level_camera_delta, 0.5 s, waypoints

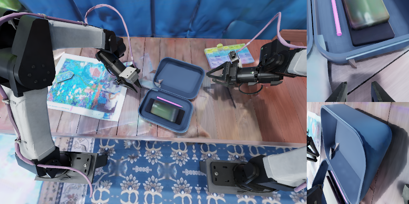R 233 444 282, -76 56 32, 63 76 15, 77. L -83 487 257, 62 63 -47, -60 -2 -80, 23. Camera 529, -2 93 37, 100 2 0

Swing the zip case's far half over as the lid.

R439544526499503508499 L500500500500500500501
